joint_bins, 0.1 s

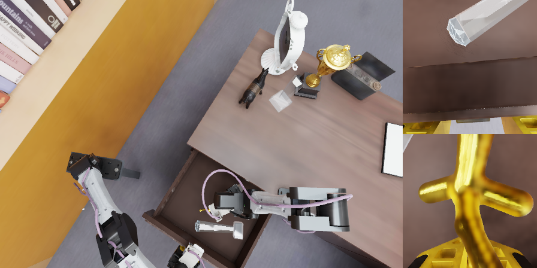R joints 98 104 34 -7 -2 -29, -42 -130 -76, -6 20 -98, 80 60 8, 5. L joints -131 158 131 -71 -24 -107, -264 -5 -71, 39 -17 -90, -43 -90 -2, 43. Camera -20 -16 958, 22 4 -98, 16 -99 0

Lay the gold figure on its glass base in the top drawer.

128 131 129 119 131 121 0 128 128 128 128 128 128 118
